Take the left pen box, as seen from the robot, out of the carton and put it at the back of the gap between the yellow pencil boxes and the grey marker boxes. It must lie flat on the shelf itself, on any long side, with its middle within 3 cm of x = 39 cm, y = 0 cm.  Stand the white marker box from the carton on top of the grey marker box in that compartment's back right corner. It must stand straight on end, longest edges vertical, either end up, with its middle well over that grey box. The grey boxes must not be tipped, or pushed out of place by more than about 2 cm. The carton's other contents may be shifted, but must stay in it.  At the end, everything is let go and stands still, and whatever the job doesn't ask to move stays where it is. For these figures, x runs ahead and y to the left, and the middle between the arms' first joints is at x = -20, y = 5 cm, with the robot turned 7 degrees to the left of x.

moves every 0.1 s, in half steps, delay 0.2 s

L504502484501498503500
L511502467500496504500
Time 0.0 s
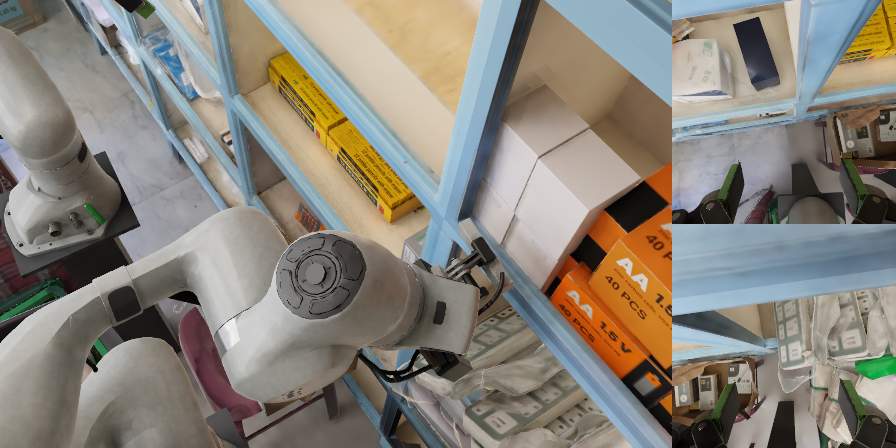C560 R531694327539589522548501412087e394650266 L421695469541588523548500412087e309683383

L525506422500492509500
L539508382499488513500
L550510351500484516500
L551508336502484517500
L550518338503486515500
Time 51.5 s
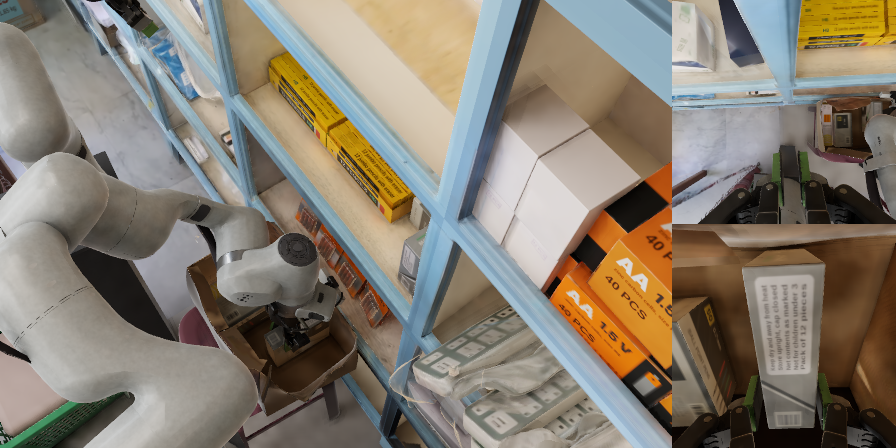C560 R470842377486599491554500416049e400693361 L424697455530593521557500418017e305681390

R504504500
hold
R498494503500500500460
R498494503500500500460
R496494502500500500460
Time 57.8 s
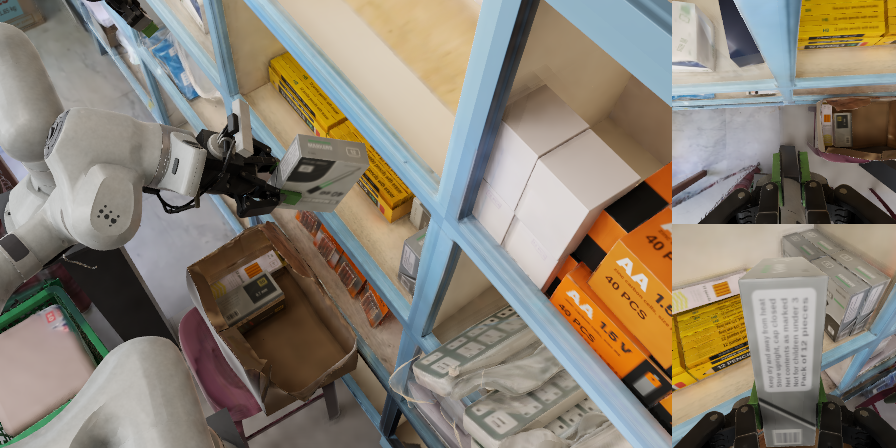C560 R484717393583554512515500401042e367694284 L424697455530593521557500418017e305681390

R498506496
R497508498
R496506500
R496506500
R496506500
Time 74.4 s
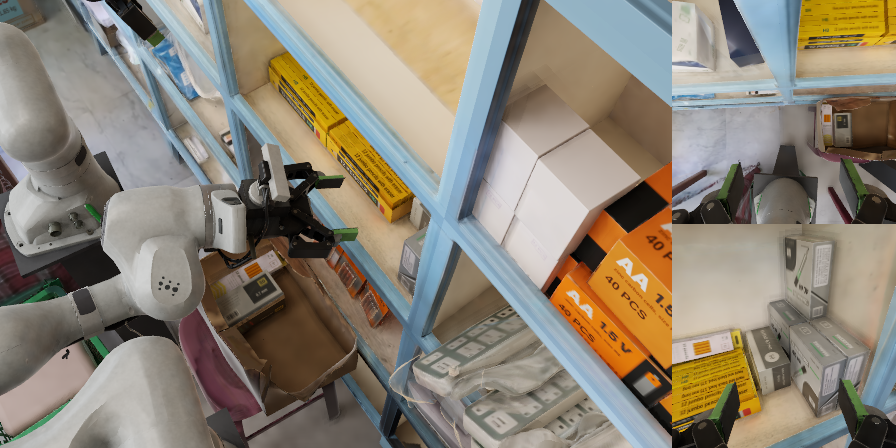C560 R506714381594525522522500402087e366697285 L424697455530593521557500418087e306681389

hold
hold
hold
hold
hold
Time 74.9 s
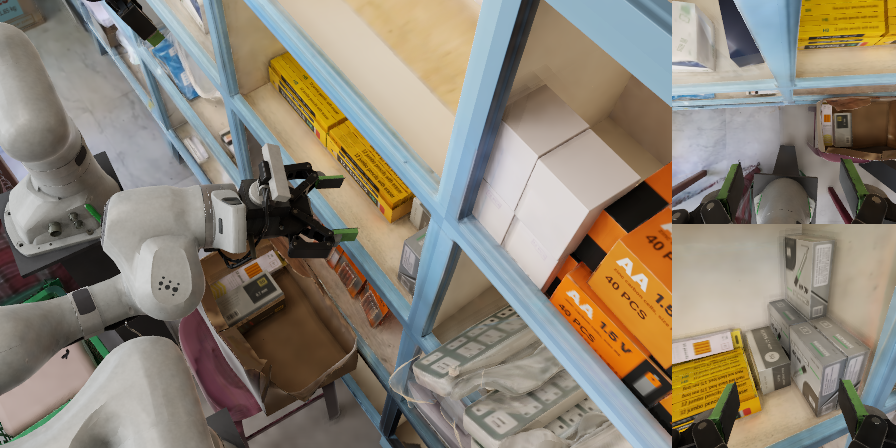C560 R507713381594525522522500402087e366697285 L424697455530593521557500418087e306681389

hold
hold
hold
hold
hold
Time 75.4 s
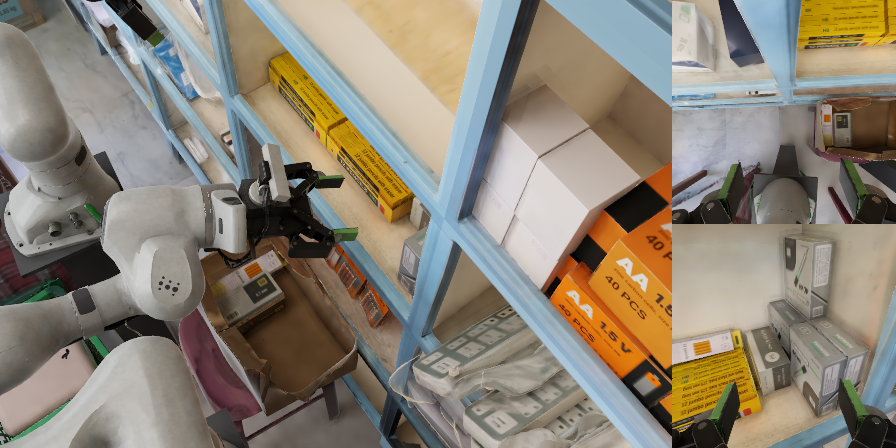C560 R507713381594525522522501402087e366697285 L424697455530593521557500418087e306681389

hold
hold
hold
hold
hold
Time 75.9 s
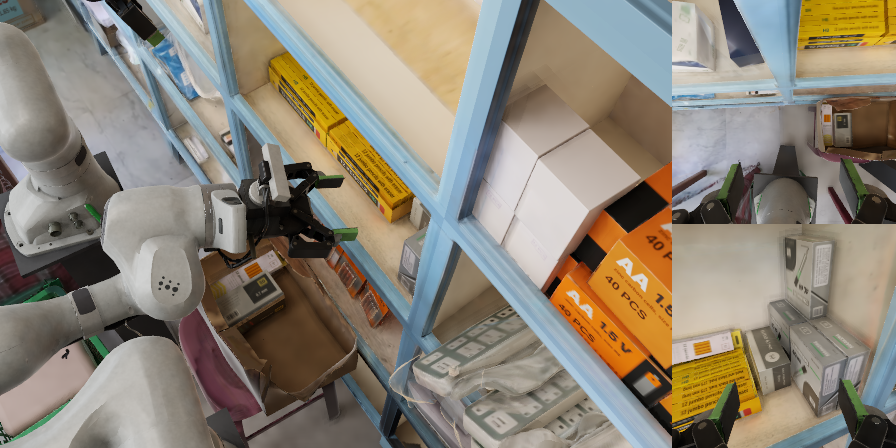C560 R507713381594525522522501402087e366697285 L424697455530593521557500418087e306681389

done
